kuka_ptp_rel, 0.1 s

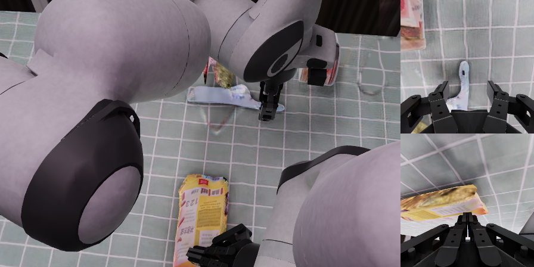R joints 25 8 0 -163 128 137 -37, 300 -12 43, 25 71 -66, -95 31 -2, 1. L joints -23 46 -9 -88 8 132 11, 606 -97 35, -3 1 -100, -100 0 3, 56. Camera 86 -44 890, 45 6 -89, 13 -99 0

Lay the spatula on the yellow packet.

R: GRIP(0.0)
L: PTP_REL {A1 0.01, A2 0.06, A3 0.01, A4 -0.08, A5 0.01, A6 0.14, A7 0.00}
